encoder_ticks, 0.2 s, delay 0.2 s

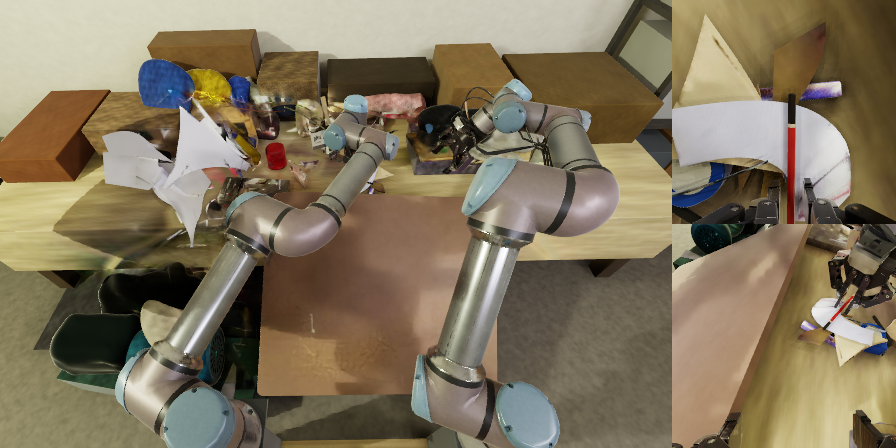R joints 69 -48 59 -87 -59 51, 762 -309 161, 0 55 -84, 97 22 14, 88. L joints 60 -18 17 -89 -89 -93, 844 -23 35, 1 2 -100, -90 44 0, 20. Camera -108 36 922, 63 1 -78, -1 -100 -2
2834,1499,2719,1052,1377,2628,88,2730,1845,2241,1038,1031,989,20

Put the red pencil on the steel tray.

2834,1499,2719,1052,1377,2628,88,2731,1844,2245,1033,1031,990,0
